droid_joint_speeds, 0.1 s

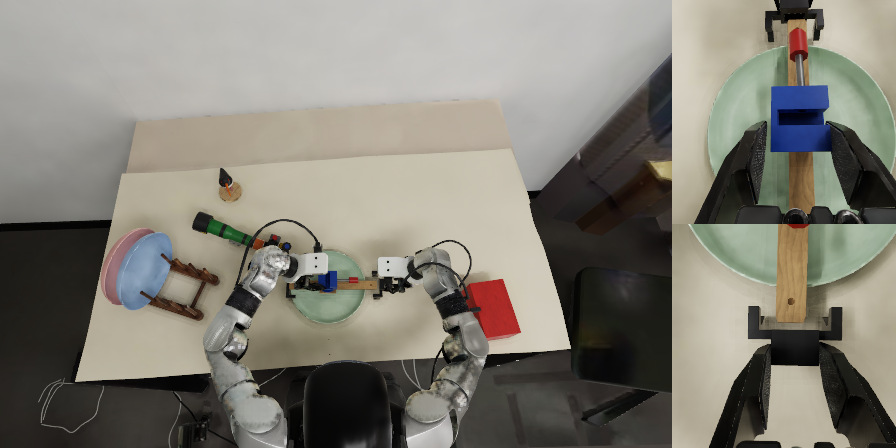R joints -55 -45 39 28 3 14 78, 325 -128 43, 0 49 -87, 100 -2 0, 32. L joints -66 40 -50 26 -21 18 -69, 329 32 76, -2 -66 -75, -100 3 -1, 41. Camera 29 24 1023, 43 -3 -90, -3 -100 1

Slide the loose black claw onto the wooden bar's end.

[0.02, 0.01, 0.00, -0.03, 0.00, 0.03, -0.02, 1.00, 0.00, 0.00, 0.00, 0.00, 0.00, 0.00, 0.00, 1.00]
